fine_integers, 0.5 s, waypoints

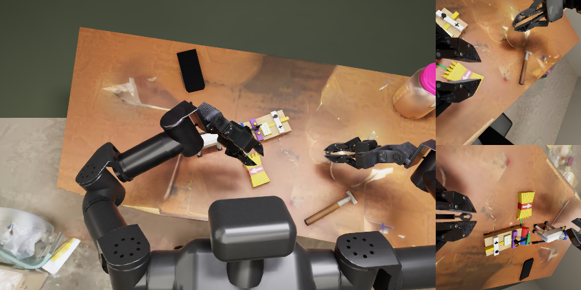R 386 -342 140, 26 62 -74, 90 12 41, 15. L 348 -78 212, -24 -58 -78, -76 62 -22, 32. Camera 13 58 1315, 32 -1 -95, -1 -100 1
38553,-34217,13952,-16790,-22011,-10388,1489,34809,-7829,21195,10176,-23720,6349,3169

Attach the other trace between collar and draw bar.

31384,-22988,13373,-9561,-25387,-8516,0,34797,-7834,21164,10184,-23704,6352,3302
